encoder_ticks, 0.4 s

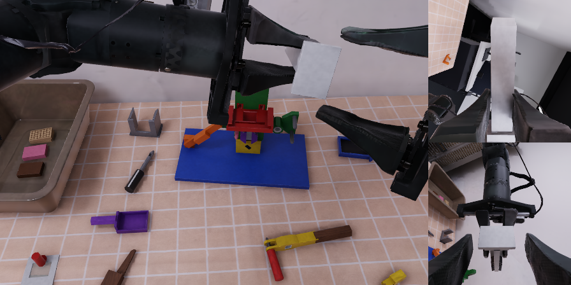R joints 16 54 -42 -81 -41 9, 238 -81 374, 56 83 -3, 31 -18 93, 56. L joints -24 95 -81 -84 61 -14, 299 -60 353, 5 -98 -20, 33 -18 93, 22. Camera 14 18 543, 68 2 -73, -1 -100 -3
2232,2661,1575,1122,1576,2149,56,1778,3131,1121,1097,2744,1885,22

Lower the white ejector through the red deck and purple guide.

2257,2687,1565,1141,1596,2127,56,1778,3131,1121,1097,2744,1885,11
